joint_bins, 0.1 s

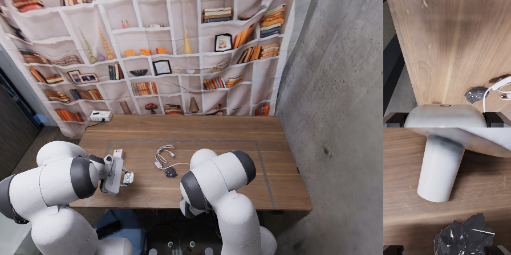R joints 42 21 -18 -158 1 187 77, 382 -116 52, 20 -3 -98, -15 -99 1, 69. L joints 11 6 8 -147 -57 123 13, 402 274 155, 7 -71 -70, 100 9 1, 60. Camera -130 -68 1141, 67 0 -74, 0 -100 0

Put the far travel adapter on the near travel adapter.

133 131 127 134 129 126 130 228 128 128 128 128 128 128 128 187
